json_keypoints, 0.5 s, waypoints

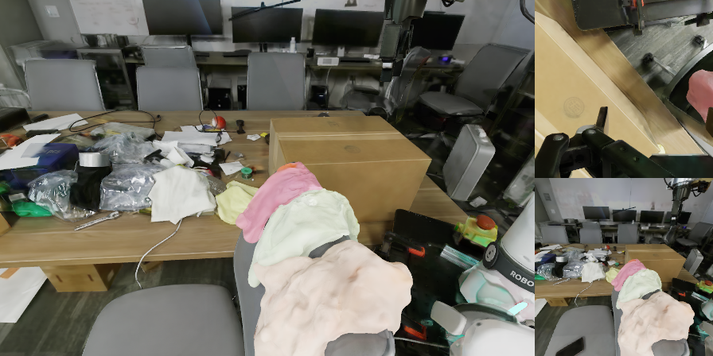R 335 -152 517, -10 8 -99, 13 99 7, 88. Camera 303 507 665, 37 -73 -58, -88 -47 3
{"arm": {"points": [348.0, -162.0, 636.1, 328.5, -205.5, 513.5, 342.5, -99.1, 520.8]}}

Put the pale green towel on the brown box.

{"arm": {"points": [349.5, -101.5, 626.5, 339.3, -129.2, 504.9, 338.2, -58.9, 509.4]}}
